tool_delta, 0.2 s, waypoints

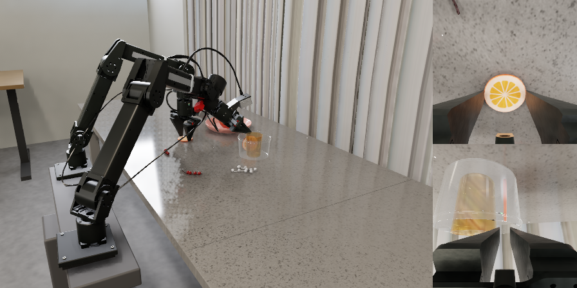R 103 380 1164, 76 62 20, -25 0 97, 12. L -119 443 1295, -2 100 0, -60 -1 80, 54. Camera 457, 0 34 94, 100 0 0

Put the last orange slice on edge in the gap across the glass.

R498500498500501500506 L501491486507493506459
